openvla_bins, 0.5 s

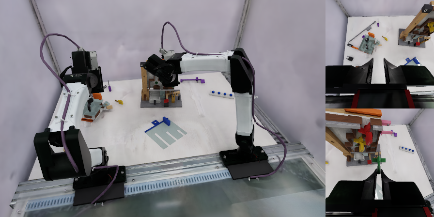R 49 -128 979, 17 -19 97, 98 -9 -19, 11. L -286 -90 850, -12 -19 97, 99 -9 11, 31. Camera 727, 0 -77 -63

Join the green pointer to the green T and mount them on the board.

96 151 147 125 125 111 0 126 128 128 128 128 127 89
